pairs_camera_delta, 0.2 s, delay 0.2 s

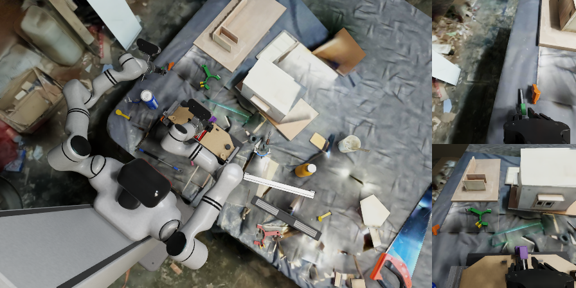R -36 -94 1212, 29 -23 93, 79 60 -10, 26. L -266 -356 1375, 17 -19 97, 89 45 -7, 21. Camera 1321, 0 -17 -98

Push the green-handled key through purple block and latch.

R: position x=+0 y=+0 z=+0 rotation rx=+0.1 ry=+0.0 rz=+0.0 grip=+1 | L: position x=+3 y=-2 z=+11 rotation rx=+0.1 ry=+0.0 rz=+0.2 grip=+1
